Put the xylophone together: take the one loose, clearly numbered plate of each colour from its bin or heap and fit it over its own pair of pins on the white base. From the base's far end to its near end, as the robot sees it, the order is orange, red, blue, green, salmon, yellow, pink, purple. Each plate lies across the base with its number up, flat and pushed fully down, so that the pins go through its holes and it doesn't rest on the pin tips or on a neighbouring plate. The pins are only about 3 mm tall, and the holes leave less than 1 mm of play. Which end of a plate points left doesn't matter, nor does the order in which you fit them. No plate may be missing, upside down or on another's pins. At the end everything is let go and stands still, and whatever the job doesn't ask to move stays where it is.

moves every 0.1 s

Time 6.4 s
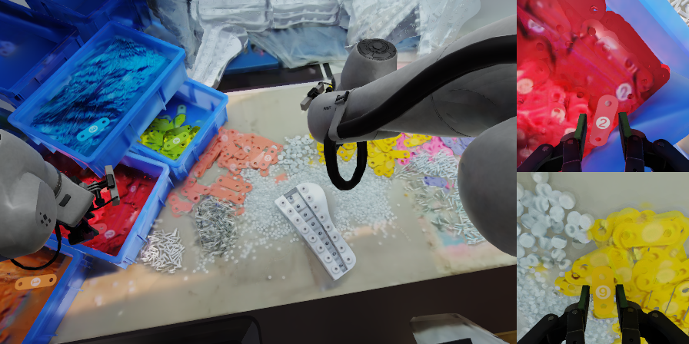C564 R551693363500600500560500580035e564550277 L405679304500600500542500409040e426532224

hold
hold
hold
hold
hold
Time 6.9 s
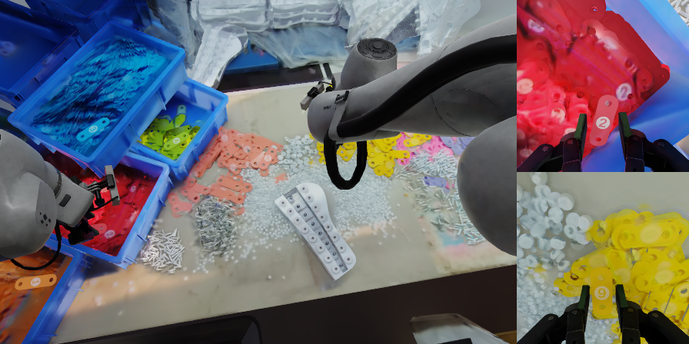C564 R551693364500600501560499580035e564550277 L405679304500600500542500409040e426532224

R500501499499500500465
R500501499499500500465
R500501499499500500469
R500501499499500500475
R500501499499500500475
R500501499499500500476
R500494499 L501499500500501500493
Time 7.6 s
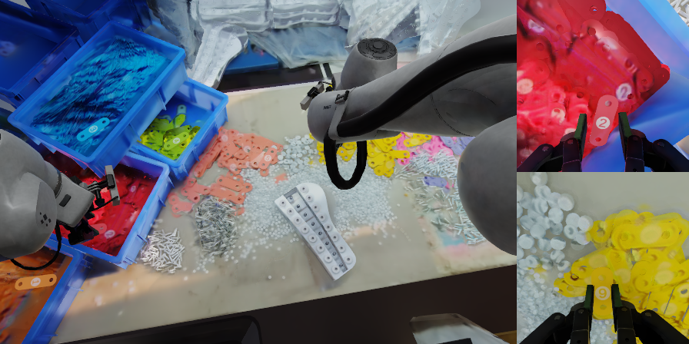C564 R551693364500600500560500580024e564550277 L405679304500600500541500409040e426532224

R500487499 L501498499500501500493
R500479497499503500490 L500498499500502501495
R500472495500505500490 L500498499
R499465487500513500490 L499498499499503502500
R499461479500521499490 L499498498499504503500
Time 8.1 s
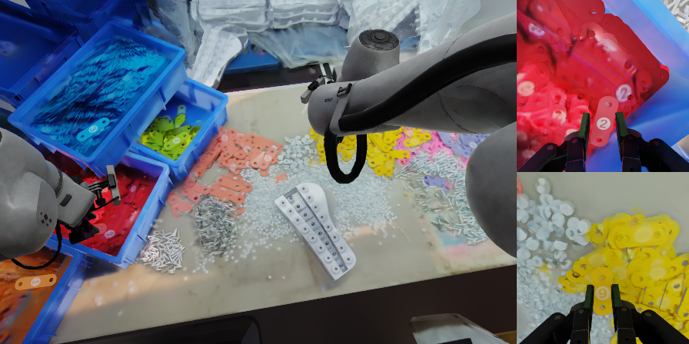C564 R551688365499600500564500577024e565548274 L406678304499600500540500408033e426532224

R498461468500527499490 L498498498499504503500
R496464460500529498490 L499497498499503503500
R495469453500530498490 L499497498498502503500
R495472450500530498490 L499497497498502503500
R496476449500530498490 L499498497498501504500
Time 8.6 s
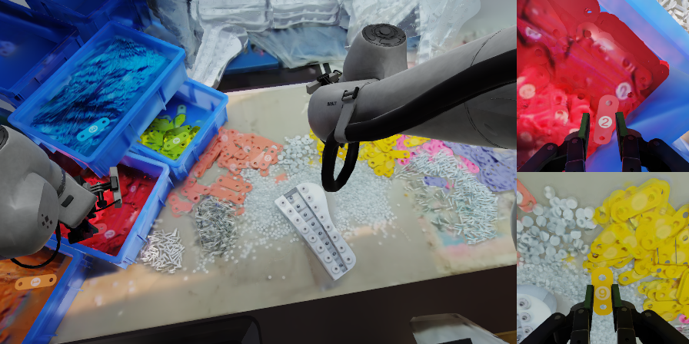C564 R548679355499600500586501551024e565540264 L405678305497600500534501406033e426532224

R498478449500530498490 L499498497498501504500
R499481449500530497490 L500498496498501504500
R499482449501530497490 L500497496498501503500
R498484449501530497490 L500497496498501503500
R498486450501530498490 L500497496498501503500
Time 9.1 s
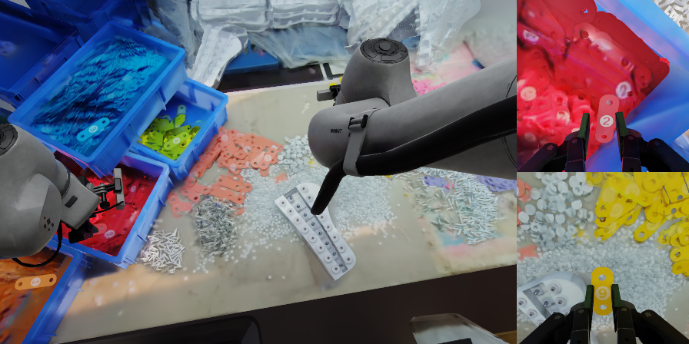C564 R545675342501600498598500520024e567535255 L406678305494600500531502405033e426532223

R497488450502530498490 L500497495497501503500
R498489451502530498490 L500498495497501504500
R497491452503530498490 L500498495497500504500
R496492452503529498490 L500498495497500504500
R495494453503529499490 L500498495497500504500
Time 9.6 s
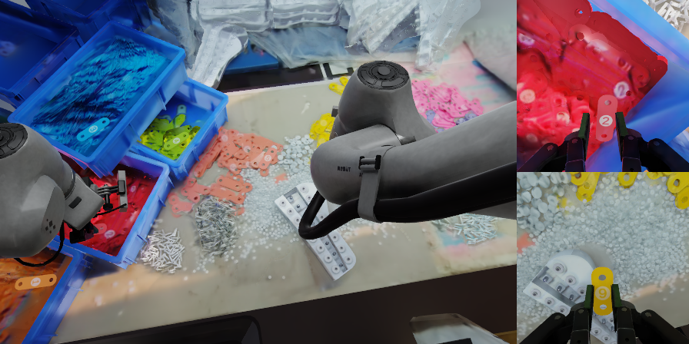C564 R543673326502600496598497481024e571531244 L406677305491600499527501404033e426532223

R494496453504529499490 L499498495498501504500
R494498453504529499490 L499499496498501504500
R494500453504529499490 L499499496498501503500
R493503454504530499490 L499499495498501503500
R493505455504530499490 L499500495497501504500
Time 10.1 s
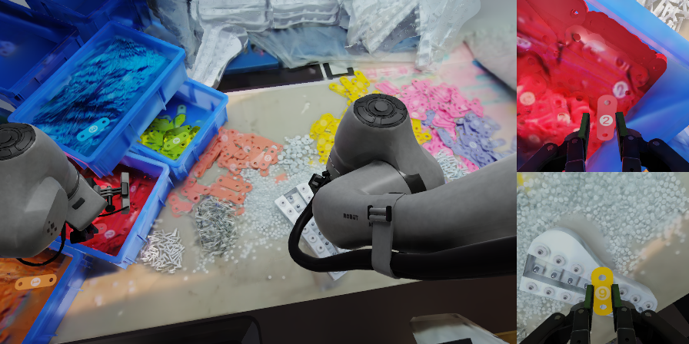C564 R541675311502600496585496447024e574529237 L406677305488599498524501403033e427532223

R494508459503528499490 L499500495497501504500
R496509464503525499490 L499500495497500504500
R497509470503521499490 L499500496498500503500
R498509477503517499490 L498500496498499503500
R498509483503513500490 L498501496498499503500
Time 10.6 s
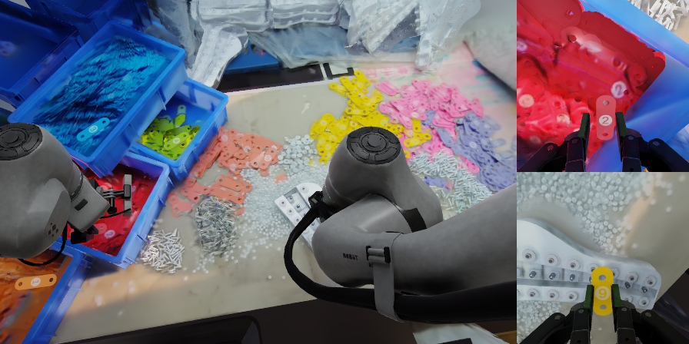C564 R539679302503600495569495428024e574529235 L406677304486599498521501402033e427532223

R499508487503510500490 L498501496498499503500
R499509489503508500490 L499501497498499503500
R499510490502508500490
R498511490502507500490
R498511491502507500490 L500500502500501501500
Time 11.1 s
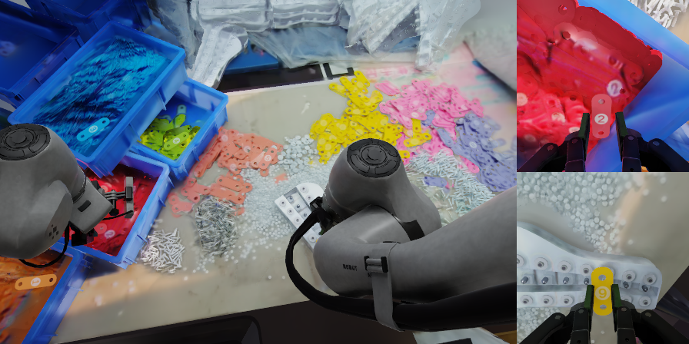C564 R539682299502600496562496422024e573529236 L406678303483599496522500403033e427532223

R498509491502506500490 L500500502
R498506492502505500490
R498503493502504500490
R498501494502503500490
R499500494502503500490
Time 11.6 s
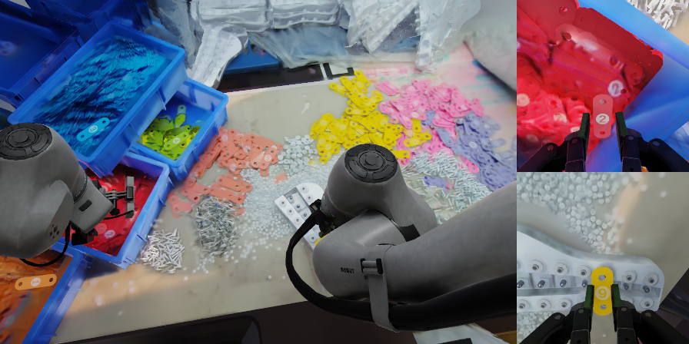C564 R539684299502600497560496420024e572529237 L406677303483598496522500402033e427532223

R499500494
R499500495
R499499496
R499498497
R500498499
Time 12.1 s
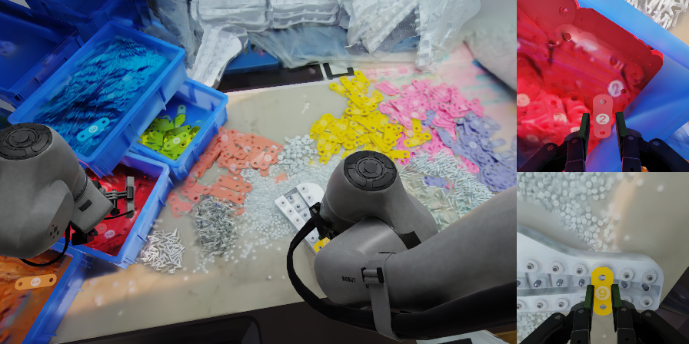C564 R538685297503600498558497419024e572529237 L406677303483598496521500402033e427532223

R500497500
R501497501
R501498501
hold
hold
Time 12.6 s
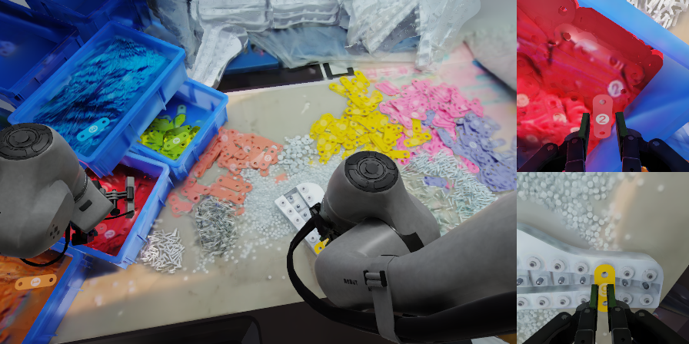C564 R538684297502600499558498419008e573529236 L406678303483598496521500402033e427532223

R502501499499500499486
hold
hold
R500500500500500500500
hold
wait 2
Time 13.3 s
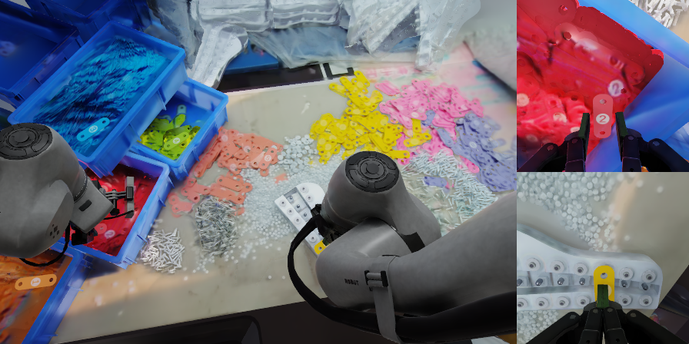C564 R539684297502600499558498419000e573529236 L406678303483598496522500402033e427532224

R500499498501500501535 L500504500
R500498497501500503535 L500507500
R499498497502500503532 L500507501
R499497499502500503521 L500509501
R498498500502500503511 L500510501
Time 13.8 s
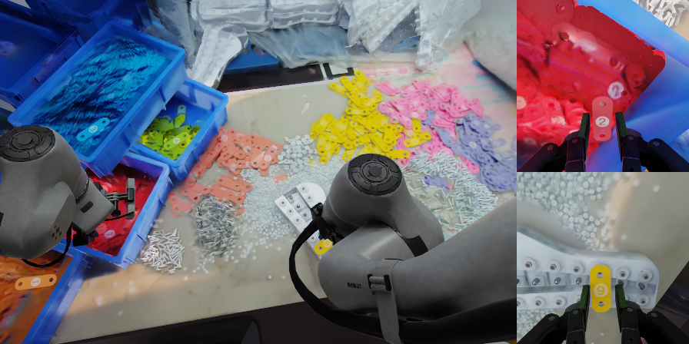C564 R539684296502600499558498419034e574529235 L406679303482598496521500402033e428532225

R498498501 L500510501
R497499501 L501510501
R497499501 L501507501
R498499501 L502504501
L502502501
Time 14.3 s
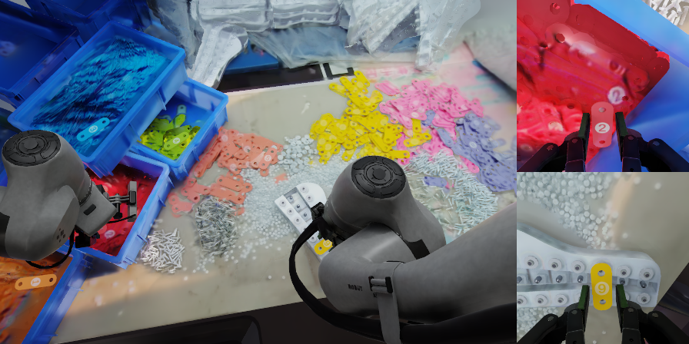C564 R538683296500600500557500418035e574529235 L405682303482598496521500402033e428533228

L502501502
L502501502
L501501502
L501501501
hold
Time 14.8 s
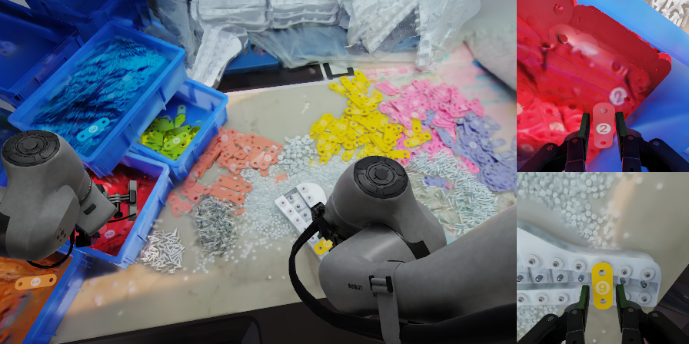C564 R538683296500600500558501419035e574529234 L406682303482598496522500402033e428533228

hold
hold
hold
R501502500 L500500500500501500467
R501504501 L500499500500501500467
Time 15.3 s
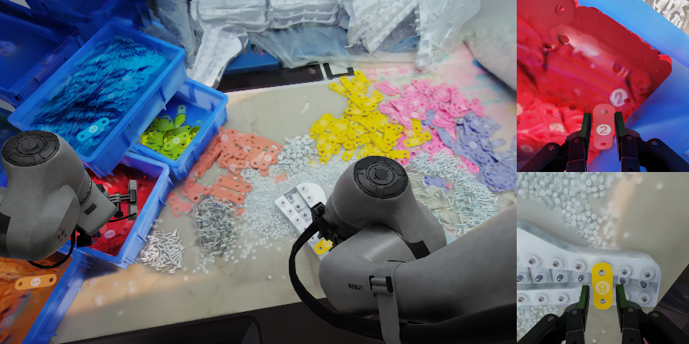C564 R538683296500600500558501419035e574529234 L406682304483598496522500402028e428533228

R501507501 L500500499500501500470
R501510501 L500500499500501500476
R501509501 L500500499500501500476
R501509501 L500500499500500500476
R500507501
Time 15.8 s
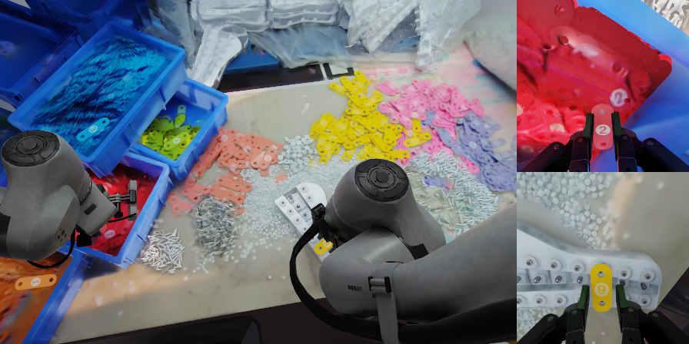C564 R539684296499600501558501419035e574529235 L406682304483598496521500402024e428533228

R500506502
R500505502
R500505502
R500504502
R500503502
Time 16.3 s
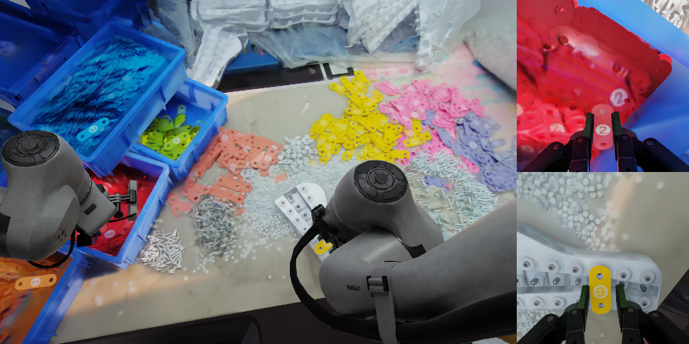C564 R539685296499600500558501419035e573529236 L406682304483598496521500402024e428533228

R499502503
R499500503
R499500502
hold
hold
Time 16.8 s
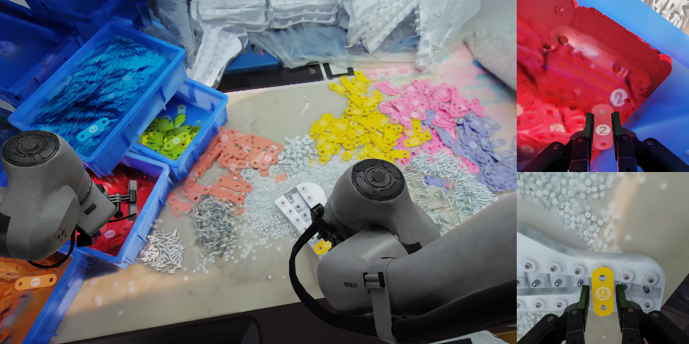C564 R538686297500600500558500419035e572529238 L406682304483598496521500402024e428533228

hold
hold
R500499500500500500465
R500498500500500500465
R500498500500500500468
R501498500500500500475
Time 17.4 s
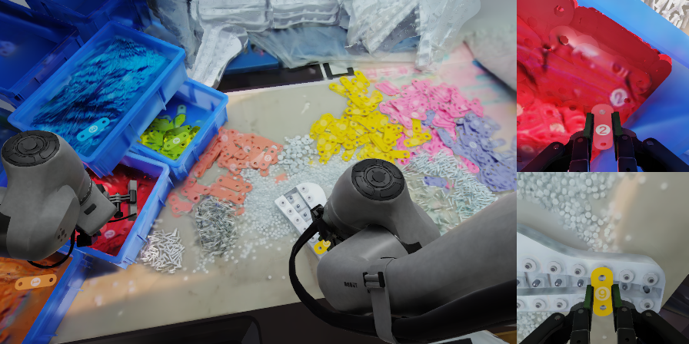C564 R538686297500600501558501419025e572529237 L406682304483598497522500402024e428533228

R501498499500500500475
R501498499500500500475
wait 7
R501500498
R501500498
R501500498
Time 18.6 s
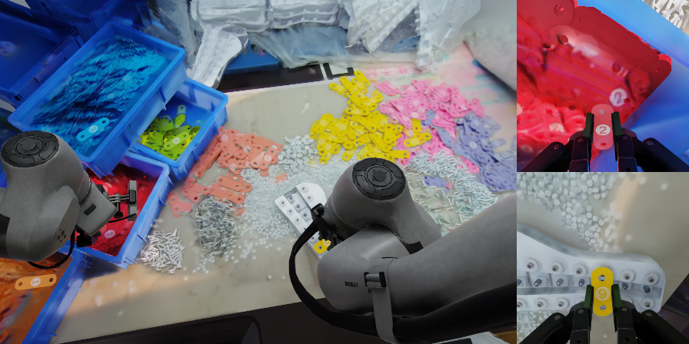C564 R538685297500600501558501419025e573529237 L406682303483598497522500402024e428533228

R501495498
R500490499
R500491500
R500493500
R500496500
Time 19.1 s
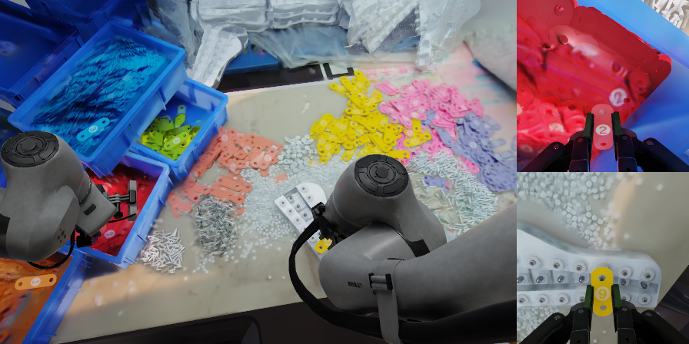C564 R539683297499600500558501418025e574529234 L406682303483598497522500402024e428533228

hold
hold
hold
hold
R501503501497500497490
R501506502493500494490
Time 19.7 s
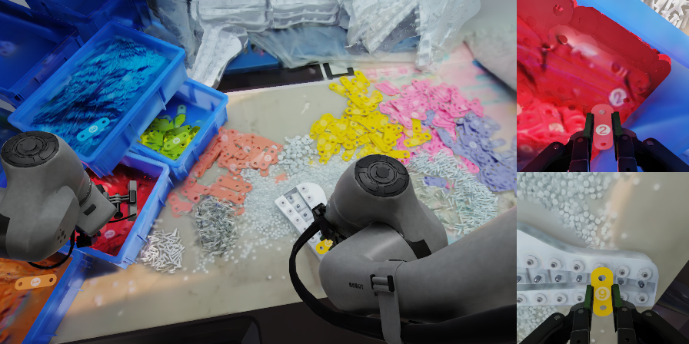C564 R539683296500600500558500418025e575529234 L406682303483598497522500402024e428533228

R501506504493500494490
R498506508495500496490
R498506508498501497490
R498507507
R498506505
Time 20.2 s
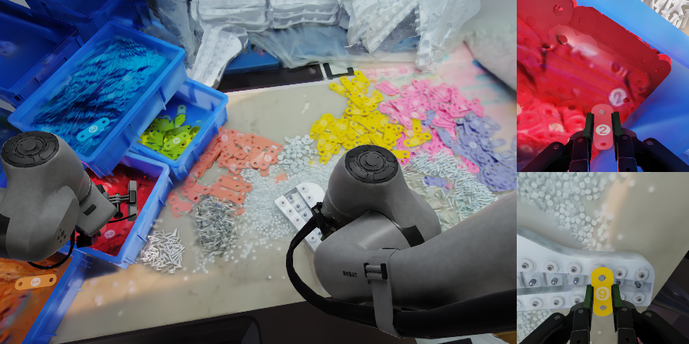C564 R540683296504600494558493419025e573529235 L406682303483598497522500402024e428533228

R498505505
R498504505
R498503504
R499502502
hold
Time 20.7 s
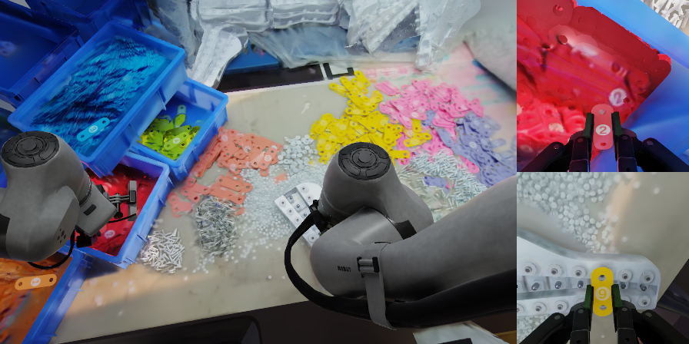C564 R539685297505600494558492419025e572530238 L406682303483598497522500402024e428533228

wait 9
R500501499
R500503499
R500503499
R500504499
R500505499
R500506499
R500506499
R500507499
R500507499
R500507499
R500507500
R499507500
R499506500
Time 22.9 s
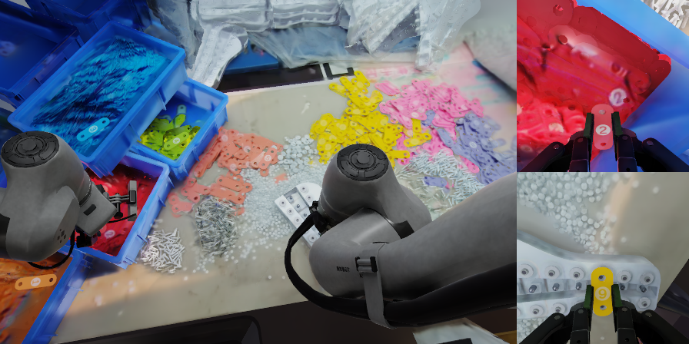C564 R539686297505600493557491419025e571530239 L406682303483598497522500402024e428533228

R499504501
R499503501
hold
hold
hold
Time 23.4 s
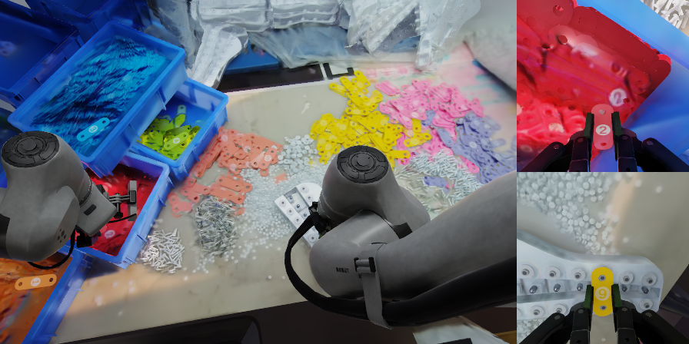C564 R539686297505600494557492419025e571530240 L406682303483598496522500402024e428533228

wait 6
R500503499
R500504499
R500504499
R500504499
R500504499
R500504499
R500504499
R500504499
R500504499
R500504499
R500504499
R500504499
R500504499
R500504499
R500504499
R500494499
R500483499
R500483500
R501484500
R501488499
R502493498
R502496498
R502497498
R502497498
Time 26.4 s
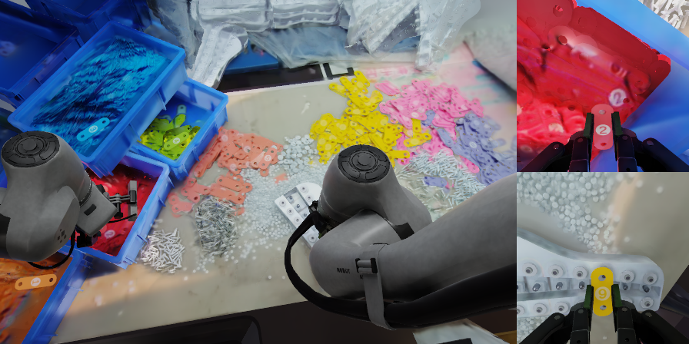C564 R539685298505600495558493418025e571530239 L406682303483598496522500402024e428533228

R502497498
R501496499
R501495499
R501495500
R501495500
R501495500
R500495500
R500495499
R500495499
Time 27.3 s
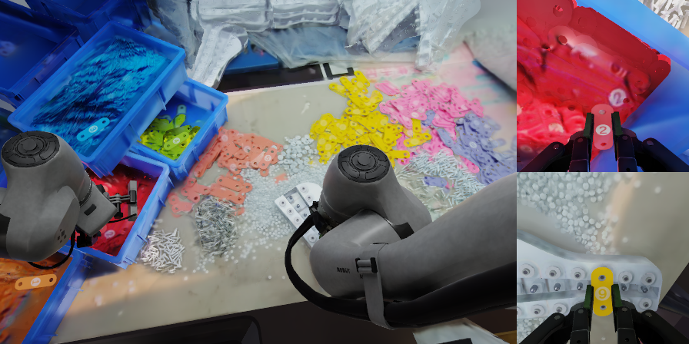C564 R539686297505600494557492418025e571530239 L406682303483598496522500402024e428533228

R500496500
R500497500
hold
hold
hold
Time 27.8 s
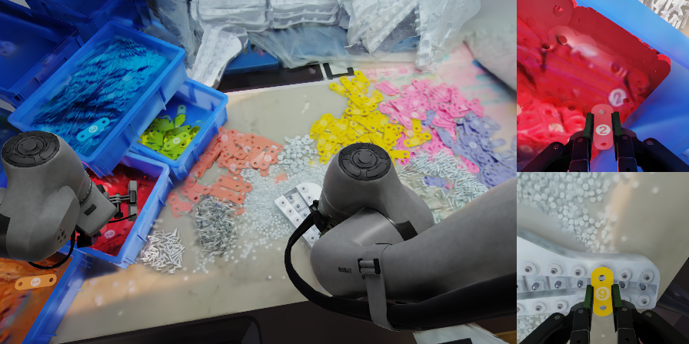C564 R539684297505600494557492418025e572529238 L406682303483598496522500402024e428533228

hold
R500503500
R499505500
R499506500
R500506500
R500507500
R500508500
R500508500
R499509501
R499508501
R499507502
R499507502
